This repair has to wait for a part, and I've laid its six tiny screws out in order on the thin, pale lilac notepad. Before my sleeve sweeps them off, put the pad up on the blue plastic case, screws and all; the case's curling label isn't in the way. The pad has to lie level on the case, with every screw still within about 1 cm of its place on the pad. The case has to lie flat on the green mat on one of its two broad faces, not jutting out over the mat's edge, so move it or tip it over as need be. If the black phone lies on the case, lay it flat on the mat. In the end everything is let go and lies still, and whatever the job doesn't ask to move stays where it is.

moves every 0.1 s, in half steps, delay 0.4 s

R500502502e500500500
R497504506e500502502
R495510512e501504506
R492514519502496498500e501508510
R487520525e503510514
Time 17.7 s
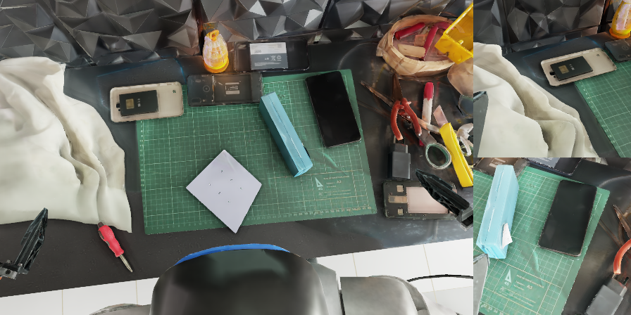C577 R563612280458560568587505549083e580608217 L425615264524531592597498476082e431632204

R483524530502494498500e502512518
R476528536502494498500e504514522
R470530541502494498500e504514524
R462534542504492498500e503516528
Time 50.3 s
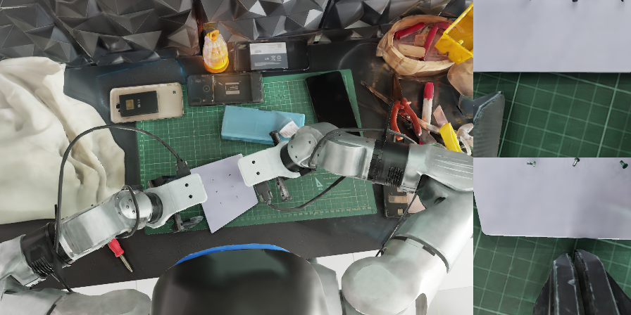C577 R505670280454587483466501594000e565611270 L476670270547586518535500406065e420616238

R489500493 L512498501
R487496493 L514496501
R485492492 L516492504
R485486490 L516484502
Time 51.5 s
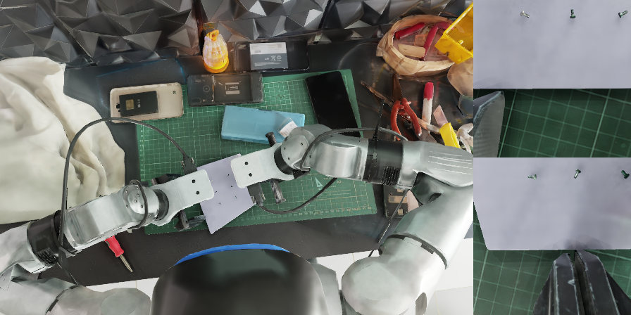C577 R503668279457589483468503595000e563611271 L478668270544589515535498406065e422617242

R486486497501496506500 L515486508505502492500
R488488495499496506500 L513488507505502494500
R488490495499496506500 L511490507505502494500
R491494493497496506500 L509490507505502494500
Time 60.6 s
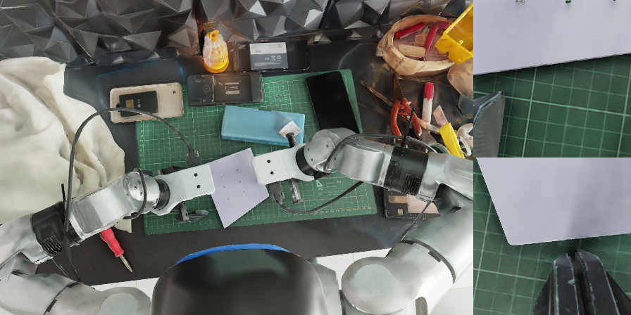C577 R511670280453587487475501597000e570609266 L480670272550586509525495403065e422615244

R507494509502494502500 L515498495
R509494511502494502500 L517498496
R509494511502494502500 L517500496498500496500
R509496509502494502500 L519500496
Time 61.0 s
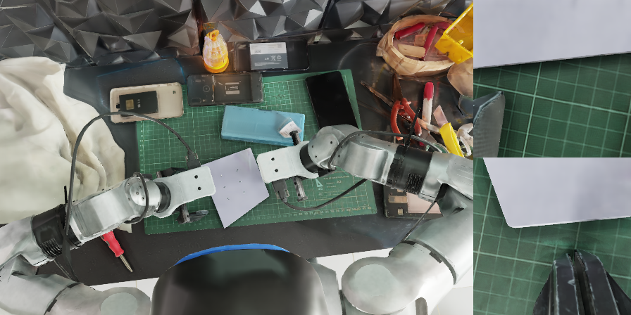C577 R513670281454588485473502596000e570609265 L479670273547587514529499404065e422615244

R507496509500494502500 L520500496
R507496507 L519500494
R504496504 L515500493
R502496504 L517500494
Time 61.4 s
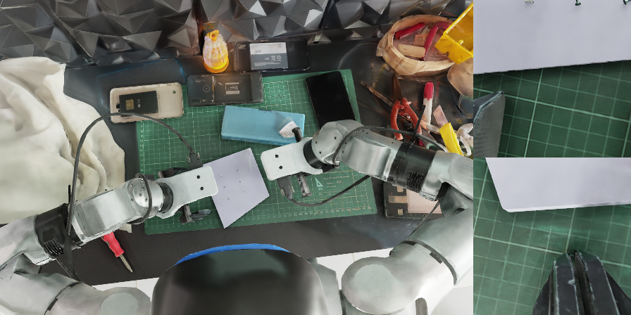C577 R515670282454587484471502596000e570608265 L480670273547587515530501405065e423616245

R500496504 L519500494
R500496502 L519500494
R500496502 L519500494
R500496502 L519500494
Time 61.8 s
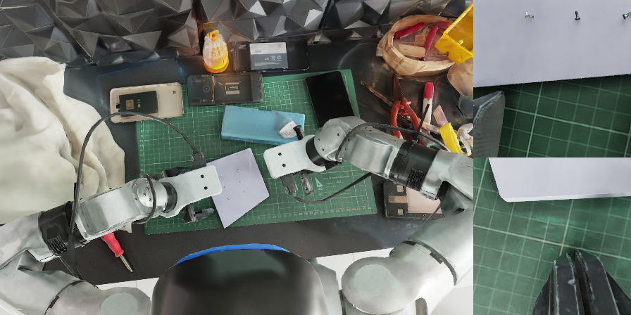C577 R516670283454587483469502595000e570608265 L482670274547587516530501405065e423617246

R500496502 L519500494
R500496502 L519500494
R498496502 L519500494
R498496502 L519500494
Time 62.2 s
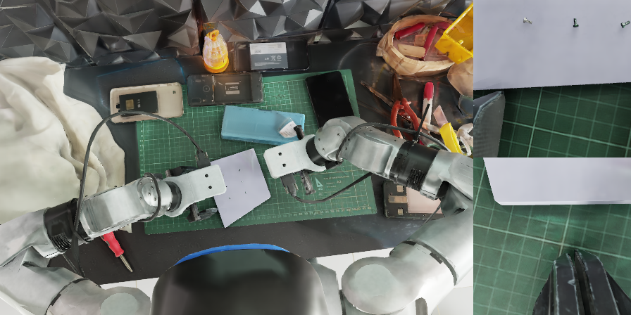C577 R516670283454587483469502595000e570608265 L484670274547587516530501405065e424618247

R498496502 L517500494
L515500491
L511500491
L511500491e501494506
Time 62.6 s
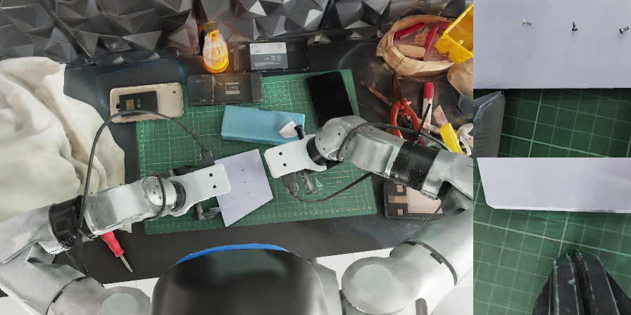C577 R516670283454587483469502595000e570608265 L485670274547587516530501405065e426619249

L509500491e501494506
L509500491
L509500491
L509500491
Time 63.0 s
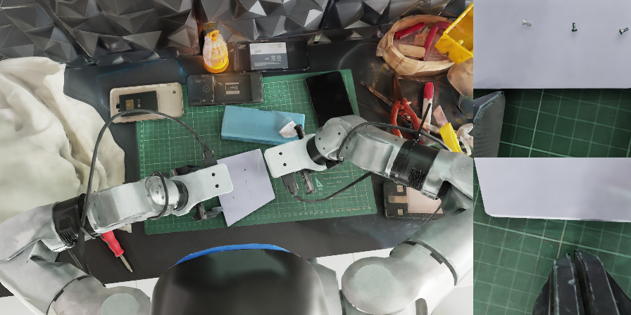C577 R516670283454587483468502595000e570608265 L486670274547587516530501405065e426620250

L509500491
L507500491
L507500491
L507500491
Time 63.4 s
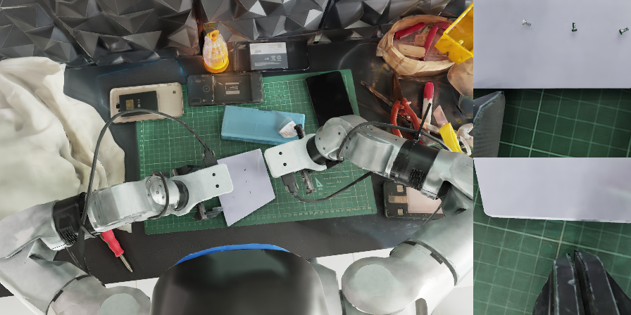C577 R516669283454587483468502595000e570608265 L486670274547587516530501405065e426619250

L507500493
L507500493
R496502500 L505500492
R492502499 L505500492
R490502499500502500500 L503500494
R488504497 L500500496
R486504497500504500500
R484502494 L498500500
R484502494 L496500500
R489502493
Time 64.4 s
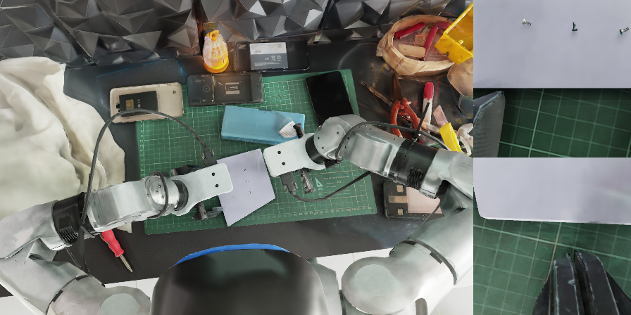C577 R515670283454587484469502595000e570608265 L486670274547587516531500405065e426619250

R489502493
R489502493
R489502493 L502500500
R491502493
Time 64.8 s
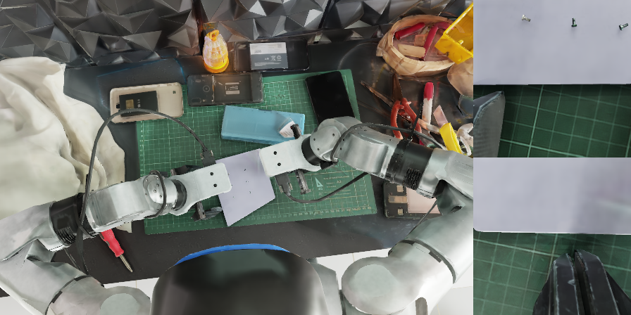C577 R514670283454588485471501596000e569609266 L486671274548587515530500405065e426618250

R491502493 L504502500
R491502493 L506500501
R493502493 L508500501
R495502493 L508500499
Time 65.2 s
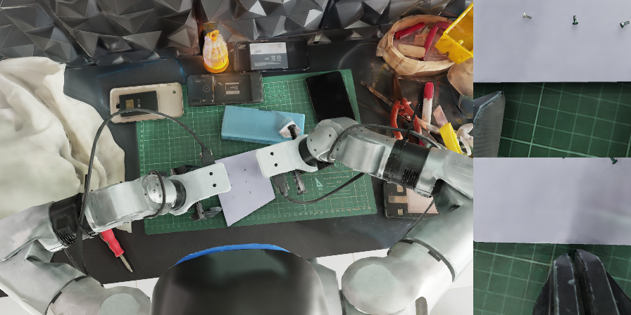C577 R513670283454588485471501596000e569609266 L485671274548587515530500405065e426618249

R497502494 L506500499
R497502494 L504500498
R495502493 L504500498
R497502494 L504500498
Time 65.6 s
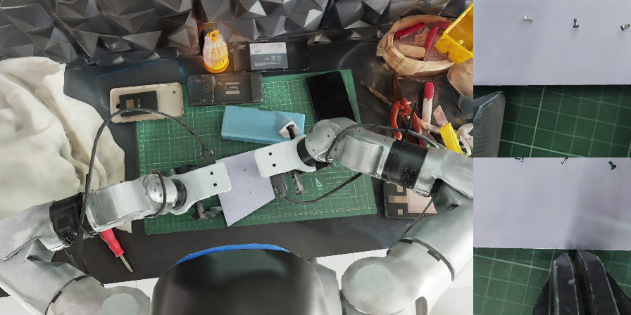C577 R512670283454588485471501596000e569609267 L486671274548587515530500405065e426618250

R497502494 L504500498
R497502494 L504500498
R497502494 L506500499
R496502496 L504500498
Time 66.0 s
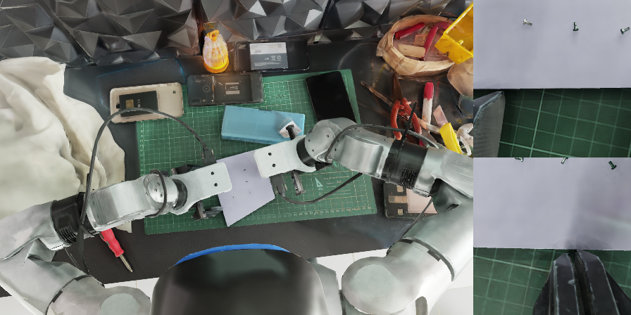C577 R512670283454588485471501596000e569609267 L486671274548587515530500405065e426618250

R498502496 L504500498
R498502496 L504500498
R497502494 L504500498
R498502496 L504500498
R498502496 L504500496
R497502494 L506500497
R495502491 L508500497
R493502489 L511500495
R491502487 L513500495
R489502485 L515500493
R488502483 L515502493
R490502483 L515502493
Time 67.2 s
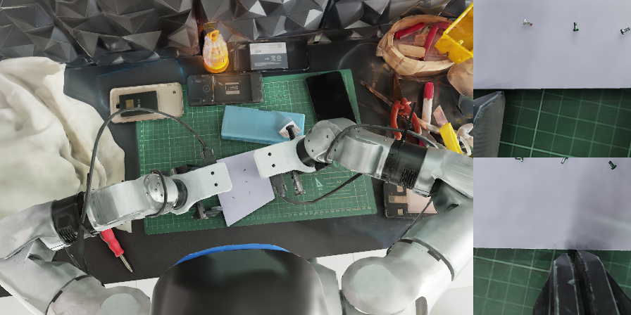C577 R512670283454588486471501596000e568609267 L486671274548587515530500405065e426618250

R490500483496496504500 L515500493
R490498483496496504500 L515498493
R490494483496496504500 L515494493
R490490483496496504500 L515490493
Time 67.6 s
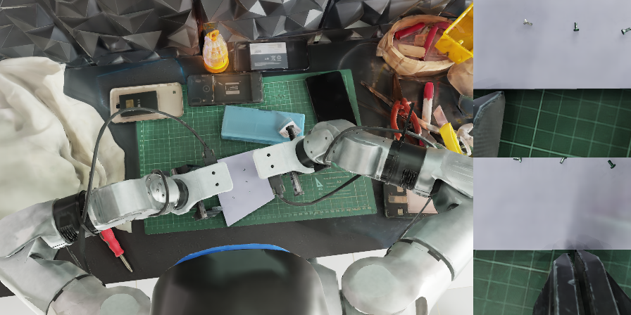C577 R512670283455589487472500596000e568609267 L486671274546587515531500405065e426619251

R488488483494494503500 L515488493
R487486485493494505500 L517486494499502494500
R489484489497494506500 L518482498499502494500
R489486491499496506500 L518482500501504492500
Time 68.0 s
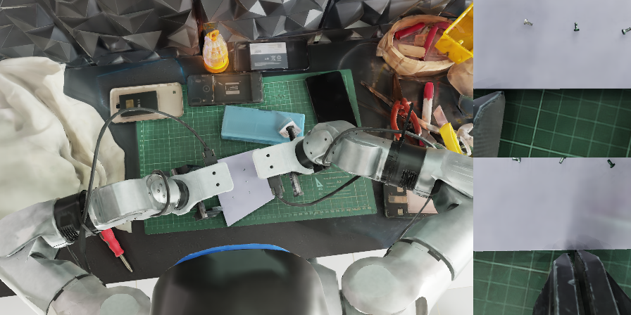C577 R512670283456589488473500596000e568609267 L486670274545588515531500405065e427619251

R490488495500496504500 L520484502501504492500
R492492499 L522484504503502490500
R492492499 L521484506505502490500
R492492499 L521484506505502490500
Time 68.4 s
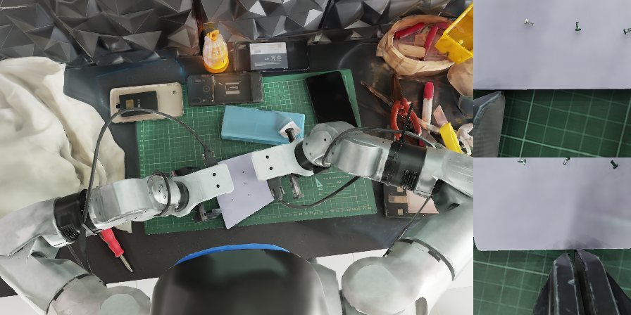C577 R511669281456588485473502596000e568609267 L485670273544589513532499405065e427619251

R492494499 L522484504505504490500
R492494499 L522484504503504490500
R492494499 L520486504503502490500
R492494499 L518488506505502492500
R492496499 L516488506505502492500
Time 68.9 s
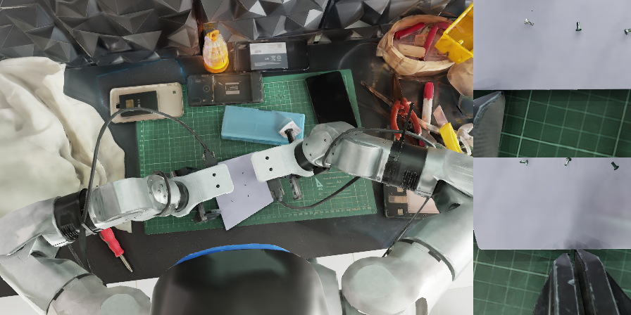C577 R511669281456588485472502596000e569608267 L485670273543589513531498405065e427619251

R494496497 L514490503503502494500
R494496497 L516490504503502494500
R492496497 L514490503503502494500
R492498497 L514490501503502494500
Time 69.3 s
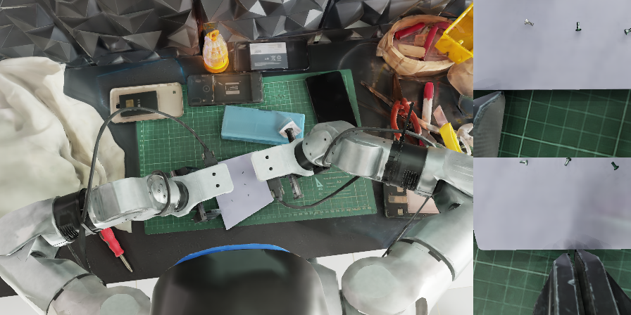C577 R511668281456588485472502596000e569608267 L485670273544589513532498405065e427618251

R492498497 L514490503503502494500
R492496497 L514492503503502494500
R492496497 L514492503503502494500
R492496497 L512492503503502494500
R492496497 L512492503503502494500
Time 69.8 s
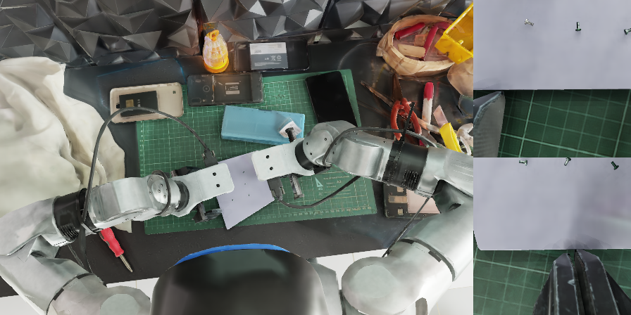C577 R511668281456589485472502596000e569608267 L485670273544589513532498405065e427618252

R492496497 L514492503503502494500
R492496497 L514492503503502494500
R492496497 L512492503503502494500
R492498497 L512492503503502494500
R492496497 L514490505503502494500
R492494499 L514488505503502494500
R490490499 L513484507503502494500
R488486501 L513480509503502494500
R488484501 L513476511503502494500
R488480499499496506500 L513474509503502494500
R488476497499496506500 L513470507503502494500
R486472497499496506500 L513468507503502494500
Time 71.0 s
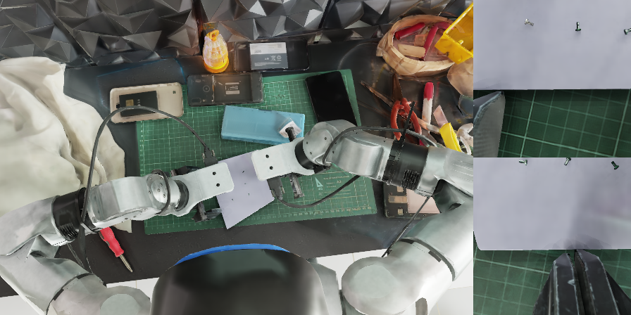C577 R511668282456589485472502596000e569608267 L485669274544589513532499405065e427618252

R488472499500496504500 L513468507503502494500
R488474501500496504500 L513470507503502494500
R489476505499496506500 L515474514503502494500
R491478507499496506500 L516476518501502494500
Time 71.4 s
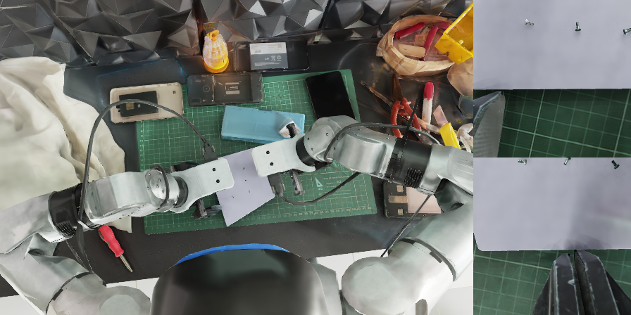C577 R511665283456589486473502596000e569606267 L485666275544589513532499405065e427616253

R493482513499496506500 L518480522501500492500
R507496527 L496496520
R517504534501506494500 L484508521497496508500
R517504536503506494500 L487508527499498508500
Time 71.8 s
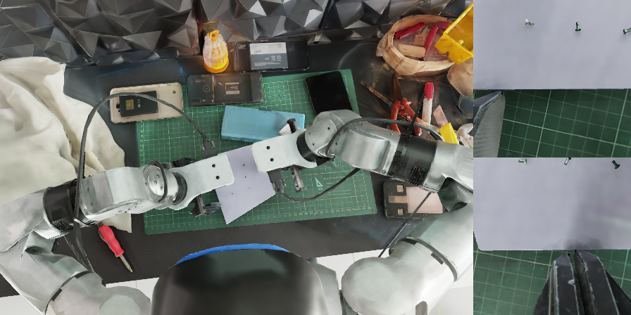C577 R510661283455588484471502596000e568605268 L487662276546588514530499405065e427614254

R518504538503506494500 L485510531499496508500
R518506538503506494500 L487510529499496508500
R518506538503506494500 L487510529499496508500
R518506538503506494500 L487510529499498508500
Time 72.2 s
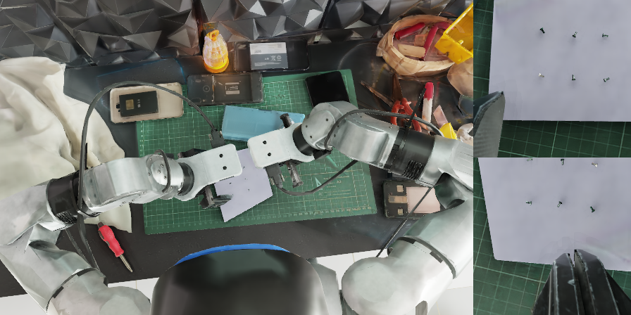C577 R508659285452586481468503595000e567605269 L491659279551585513529498404065e429614257

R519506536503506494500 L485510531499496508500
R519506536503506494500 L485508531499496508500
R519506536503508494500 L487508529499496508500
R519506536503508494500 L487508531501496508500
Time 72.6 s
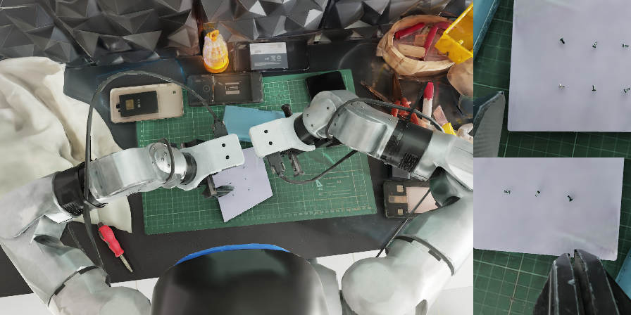C577 R509659289452586481468503595000e566605270 L492659283551585513529497404065e431614259

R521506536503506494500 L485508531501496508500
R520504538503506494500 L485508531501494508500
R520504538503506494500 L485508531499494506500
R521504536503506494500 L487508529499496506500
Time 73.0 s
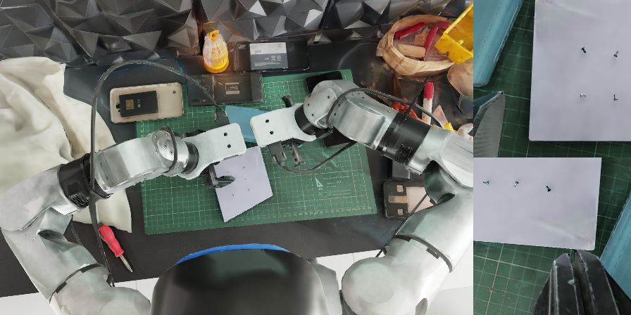C577 R509659293452586482468502595000e565606271 L492659287551585512528497404065e432613261

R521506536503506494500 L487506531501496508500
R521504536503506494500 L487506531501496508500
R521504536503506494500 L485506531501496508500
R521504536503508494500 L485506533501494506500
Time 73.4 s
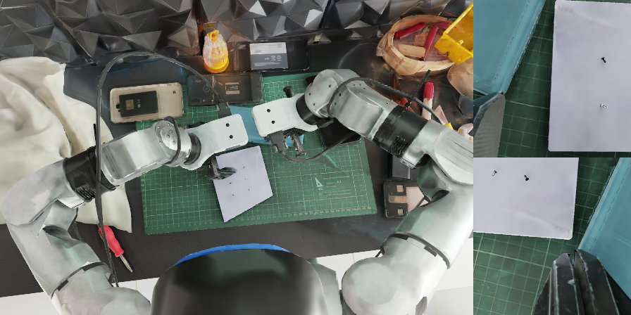C577 R510659297452586482468502595000e563607272 L493660291551585512529497404065e434613262

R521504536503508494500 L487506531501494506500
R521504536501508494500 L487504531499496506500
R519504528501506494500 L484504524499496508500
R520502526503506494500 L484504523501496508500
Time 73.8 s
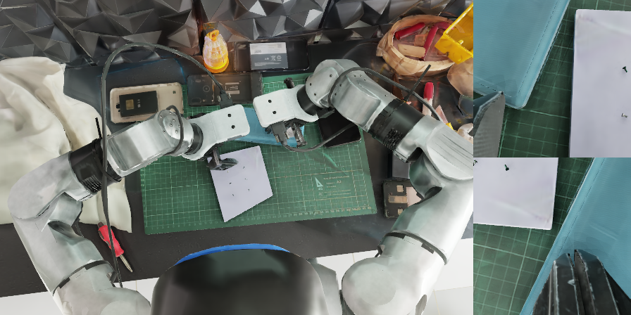C577 R510659301452586482467502595000e561607274 L494660295550586512528497404065e436612264

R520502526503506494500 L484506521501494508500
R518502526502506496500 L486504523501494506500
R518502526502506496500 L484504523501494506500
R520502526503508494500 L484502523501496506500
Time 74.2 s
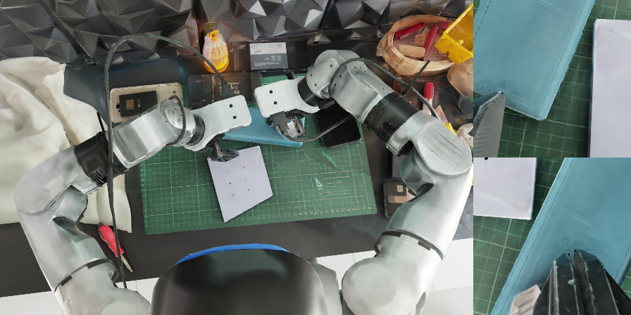C577 R511660305452586482468502595000e559608275 L494660298550586512528497404065e438612265

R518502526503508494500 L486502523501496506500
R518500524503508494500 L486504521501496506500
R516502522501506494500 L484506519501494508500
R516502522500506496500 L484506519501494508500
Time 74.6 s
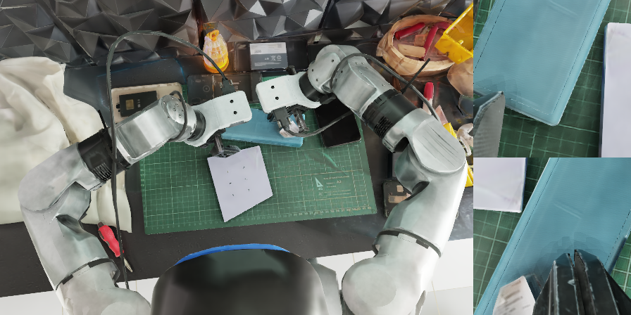C577 R511660307452586482467502595000e557609276 L494660300550585512529497404065e439612266

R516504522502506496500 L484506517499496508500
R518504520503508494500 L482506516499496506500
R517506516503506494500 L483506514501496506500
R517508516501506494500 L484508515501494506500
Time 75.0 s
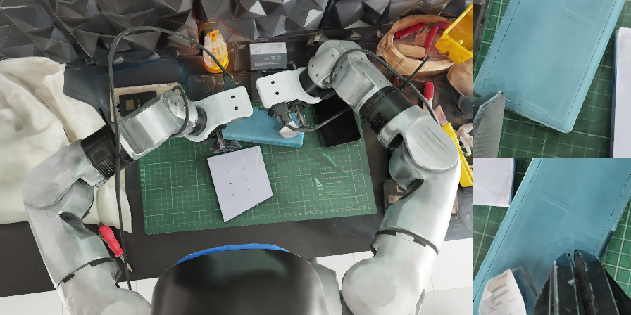C577 R512660309452586482468502595000e555609277 L495661302550585513529497404065e440612267

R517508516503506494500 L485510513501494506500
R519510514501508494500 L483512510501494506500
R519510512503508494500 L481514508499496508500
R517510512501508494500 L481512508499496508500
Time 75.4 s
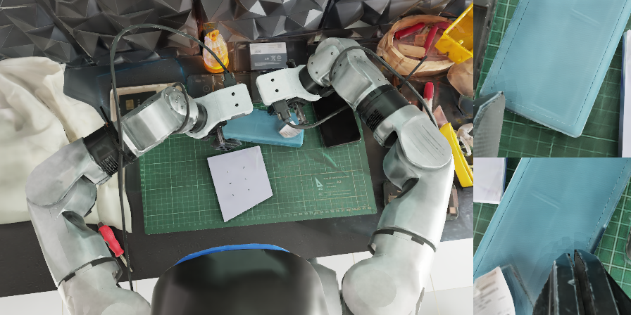C577 R512661310452586482468502595000e554610277 L495661303550586512528497404065e441612267

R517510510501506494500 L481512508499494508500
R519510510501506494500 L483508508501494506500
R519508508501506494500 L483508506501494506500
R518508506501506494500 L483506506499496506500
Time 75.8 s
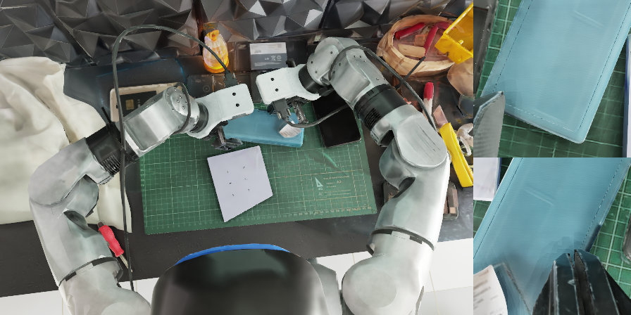C577 R512662311452586483468501595000e553610278 L495662304550586512528497404065e441612268

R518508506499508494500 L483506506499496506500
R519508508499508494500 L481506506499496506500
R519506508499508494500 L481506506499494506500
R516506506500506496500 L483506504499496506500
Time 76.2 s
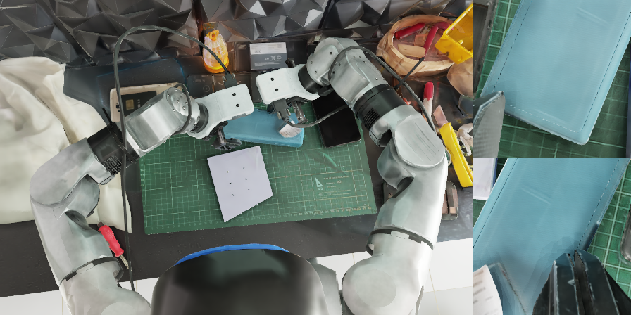C577 R512662312452586483468501595000e553611278 L495663304550586513528498404065e441613268

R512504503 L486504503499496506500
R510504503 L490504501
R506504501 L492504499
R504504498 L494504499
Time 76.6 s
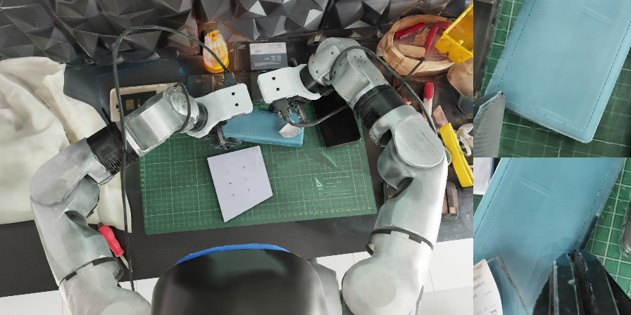C577 R513663312452586484469501595000e553611278 L495663305550586513529498404065e441613268

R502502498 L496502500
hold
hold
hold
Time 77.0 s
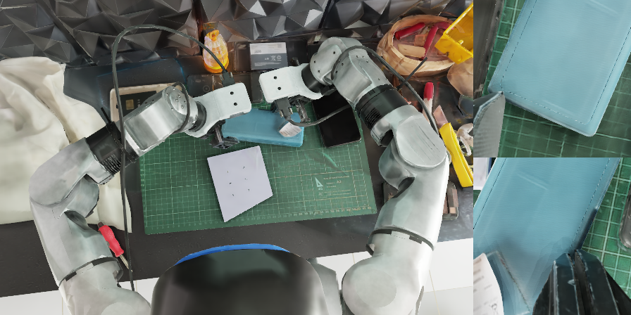C577 R513663313453587484470501595000e553611278 L494663305548586514530499404065e441613268

R502498498 L500498500
R502494498 L500494500
R498488496500498500500 L496488498
R495482493 L496482496
R487480485500492502500 L497476494501504494500
R482480480502488502500 L497476492503504492500
R476484476502484504500 L493478491503504492500
R476484474504484504500 L495482489503506492500
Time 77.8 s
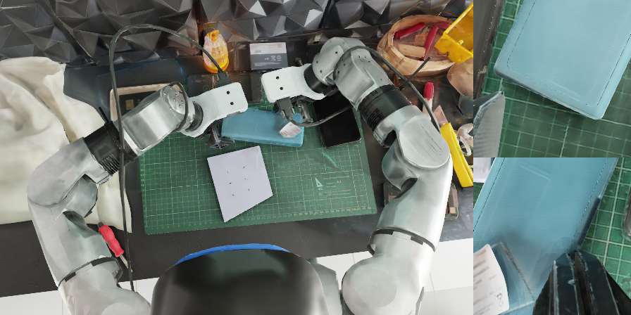C577 R515663312454588484472502596000e554610277 L491664305545588514532499405065e440612267

R474486473503484506500 L491486487501506492500
R477488472504484504500 L489488487503506492500
R477488470502484504500 L487488487503506492500
R479488470502484504500 L489488487503506492500
